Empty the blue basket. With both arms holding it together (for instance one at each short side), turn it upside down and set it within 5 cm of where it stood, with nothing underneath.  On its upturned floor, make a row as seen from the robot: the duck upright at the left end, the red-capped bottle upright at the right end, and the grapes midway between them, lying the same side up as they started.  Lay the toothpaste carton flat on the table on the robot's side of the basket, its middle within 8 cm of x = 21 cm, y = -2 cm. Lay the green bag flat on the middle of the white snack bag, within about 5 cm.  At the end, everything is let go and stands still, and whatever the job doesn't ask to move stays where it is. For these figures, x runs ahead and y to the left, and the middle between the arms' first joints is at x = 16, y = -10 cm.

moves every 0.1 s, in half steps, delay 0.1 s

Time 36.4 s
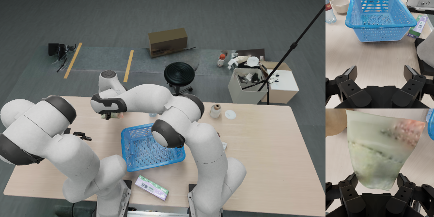C557 R412744397472596493532502405071e512641329 L394754348579561502507494400085e408620312

R703486432497498512490
R705486430499498512490
R703484428501498512490
R701482429501498514490
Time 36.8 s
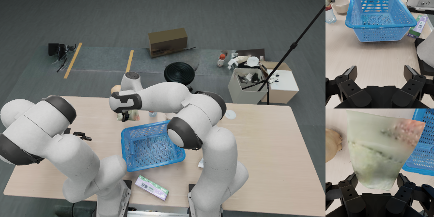C557 R437744393468594490533501405071e526629322 L394754348579561502507494400085e408620312

R697482429501500514490
R695484433503500514490
R693484435503500514490
R691486435503500514490
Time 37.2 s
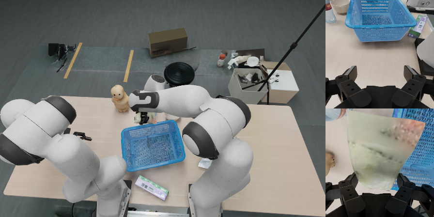C557 R464744388463592489533502406071e537621312 L394754348579561502507494400085e408620312

R689486433501498516490
R685484429499498518490
R679482430497498520490
R673484426497498518490
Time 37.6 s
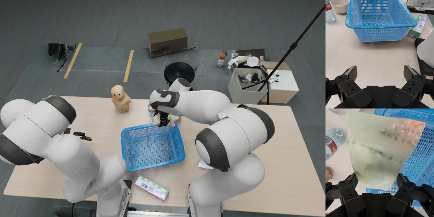C557 R491744384459591490533505406071e546617301 L394754348579561502507494400085e408620312

R665488422499498516490
R656496415499498512490 L546484502504506496500
R652504407498498506490 L592468502506510494500
R647512399498496500490 L632454504510514492500
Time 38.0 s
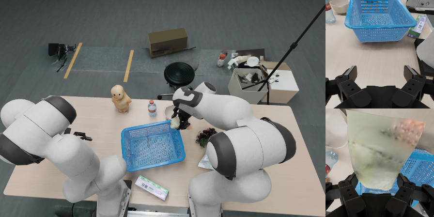C557 R517744379455589489533505406071e553616293 L396754348580560501506494400085e409620311

R641518393498496496490e516502407 L654442507512516491500
R635524386498496490490e508504408 L642460505510514494500
R631530382497496486490 L624482502508510498500
R626536378497496482490 L588526500506504500500
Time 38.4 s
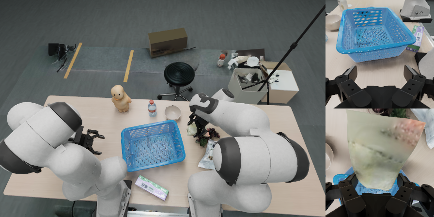C557 R541749369461591488533502406070e556616285 L416750349583555496497498400085e414618305

R622540378497498480490 L560566499
R607552391499498484490 L542588498
R590564406501498486490 L532600497
R553586431502498492490 L528586495
